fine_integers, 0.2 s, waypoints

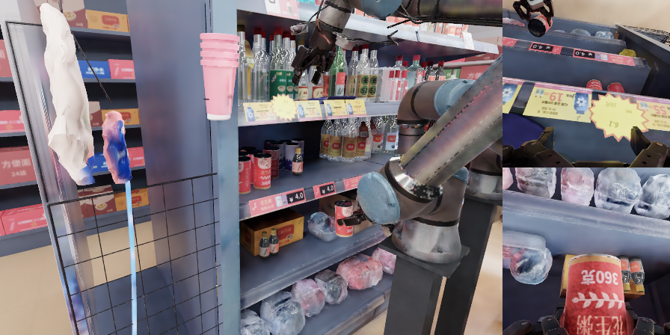R 318 161 217, 86 10 -50, -11 99 1, 65. L 377 362 723, 49 0 -87, -1 100 -1, 88. Camera -201 1040 702, 75 -60 -27, -63 -78 -1
31822,16122,21668,-1124,20918,784,6517,37727,36247,72301,-198,26341,-51,8758

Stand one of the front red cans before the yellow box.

30300,12889,14836,-1358,20926,807,2445,37727,36247,72302,-198,26340,-50,8760
